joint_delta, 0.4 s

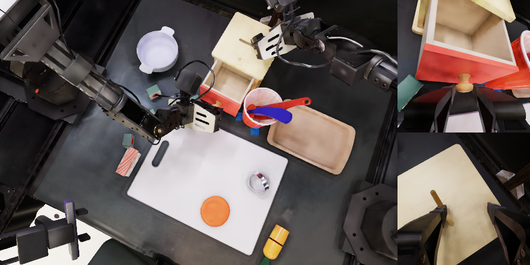R joints -35 19 7 2 23 -1, 310 2 122, 36 55 -76, 83 -55 -1, 53. L joints -7 19 32 -99 -47 13, 104 38 50, 68 -43 -60, -11 -86 49, 21. Camera -118 -12 717, 21 10 -97, 42 -91 0

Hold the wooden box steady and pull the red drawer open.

R500502500501503499500 L501489505500496503488
